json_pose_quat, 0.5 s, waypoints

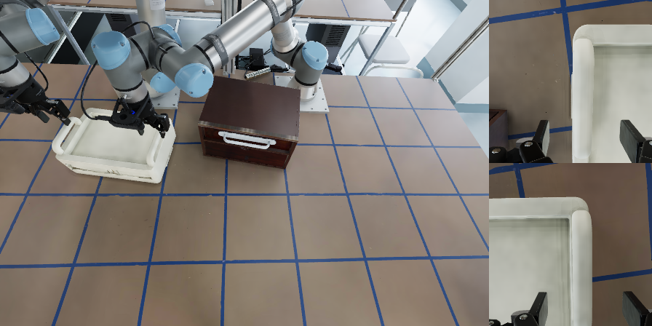R 362 -574 188, 0 0 -100, -14 -99 0, 69. L 406 -253 186, 0 0 -100, -13 -99 0, 69. Camera 876 8 809, -50 7 -86, 3 100 6
{"right": {"position": [0.362, -0.574, 0.188], "rotation": [0.001, -0.998, 0.070, -0.001], "gripper": 0.069}, "left": {"position": [0.406, -0.253, 0.186], "rotation": [0.000, -0.998, 0.067, 0.001], "gripper": 0.069}}

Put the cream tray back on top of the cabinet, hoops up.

{"right": {"position": [0.345, -0.572, 0.135], "gripper": 0.048}, "left": {"position": [0.390, -0.251, 0.133], "rotation": [0.001, -0.998, 0.067, 0.001], "gripper": 0.048}}
